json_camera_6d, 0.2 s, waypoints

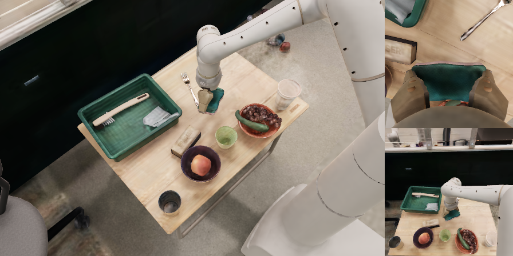R 61 -113 1193, 3 54 84, 37 -79 49, 116. Camera 1088, 0 -51 -86
{"arm": {"position": [0.061, -0.113, 1.193], "rotation": [-0.931, -0.292, 0.221, 0.365, -0.789, 0.495], "gripper": 0.116}}

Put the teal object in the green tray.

{"arm": {"position": [-0.008, -0.133, 1.162], "rotation": [-0.930, -0.279, 0.240, 0.365, -0.780, 0.509], "gripper": 0.076}}
